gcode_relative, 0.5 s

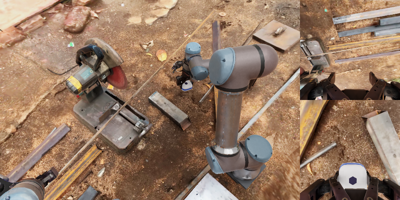R 529 -493 97, 0 0 -100, 39 92 0, 66. L 371 398 549, 52 0 -85, -1 100 0, 88. Camera 0 272 1277, 42 -37 -83, -67 -74 0

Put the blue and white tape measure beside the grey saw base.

T1 G91 G1 X-6.1 Y70.4 Z-0.8 A-0.1 B0.0 C-14.7 S25.6
T2 G91 G1 X0.0 Y0.0 Z0.0 A0.0 B0.0 C0.0 S87.6
